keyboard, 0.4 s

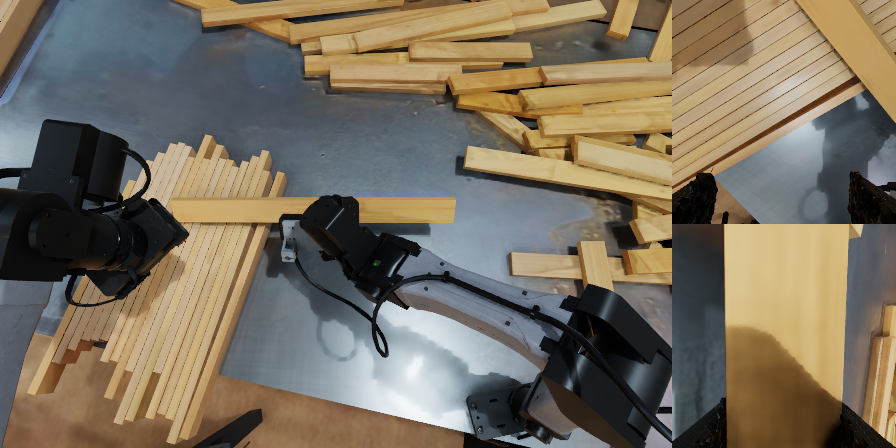R -13 657 255, -28 68 68, -4 -71 70, 46. L -236 507 136, 2 98 18, 70 -15 70, 66. Camera 750, 1 94 33, 100 -1 0

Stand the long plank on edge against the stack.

R> a10 f3 s37 i14 e1 l2 x45 L> d36 f18 w17 k5 q10 l5
